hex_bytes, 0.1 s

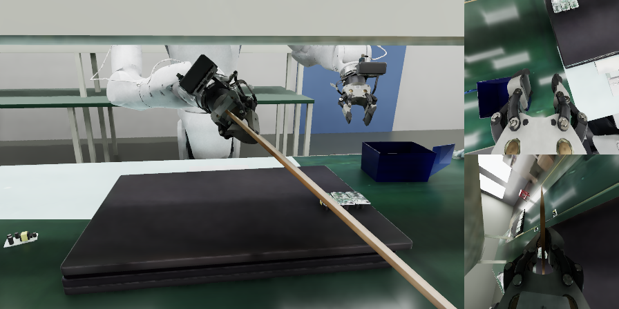R 37 133 519, 44 27 -86, -65 76 -10, 5. L 353 174 835, -11 67 -73, -99 0 15, 40. Camera 353, 0 31 95, 100 0 0

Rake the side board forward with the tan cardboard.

8798888118577657DEFFF800800800800800800A9B
